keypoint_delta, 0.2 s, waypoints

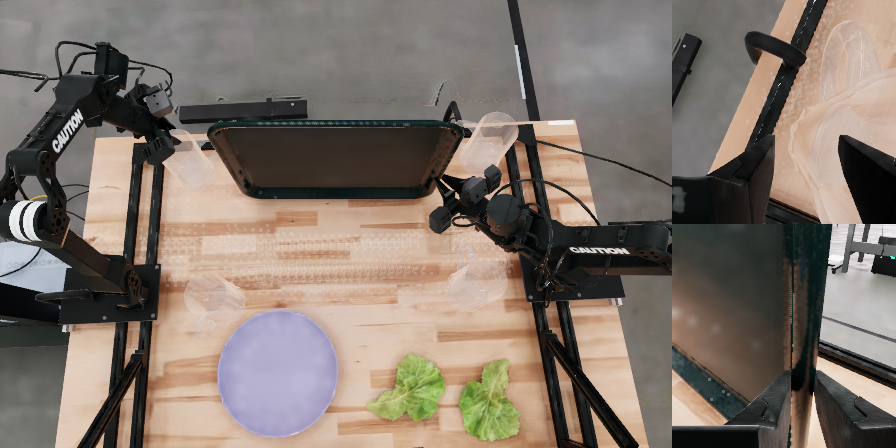R 213 873 375, -59 29 75, 78 -1 62, 12. L -377 873 486, 38 91 16, 42 -2 -91, 34. Camera 1003, -1 95 30, 100 1 0

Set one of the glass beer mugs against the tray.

R500501500509500507491500493 L502505502485500530514499468
